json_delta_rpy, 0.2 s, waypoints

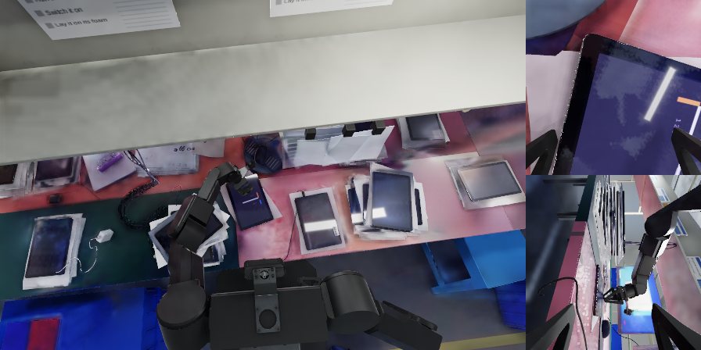R 66 -142 65, 44 90 1, 0 0 100, 66. L 510 66 28, -4 -32 -95, -84 -50 20, 98. Camera 65 -3 1262, 37 -2 -93, -8 -100 -1

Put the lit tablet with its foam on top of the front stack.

{"right": {"grip": 0.68}, "left": {"position": {"x": -11.2, "y": -10.4, "z": -4.0}, "rotation": {"roll": 0.3, "pitch": 0.5, "yaw": -1.2}, "grip": 0.97}}
